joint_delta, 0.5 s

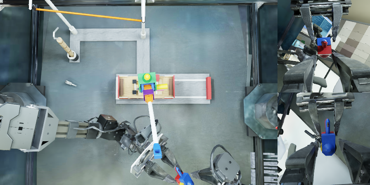R joints 46 -14 24 138 -56 -58, -191 -124 239, 7 70 -71, 55 -62 -56, 37. L joints -10 34 19 22 -78 -50, -186 -91 206, -51 -77 37, -56 63 54, 25. Camera -3 4 857, 8 2 -100, 1 -100 -2

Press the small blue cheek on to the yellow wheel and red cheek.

R513486496502487499482 L498500500500500500475
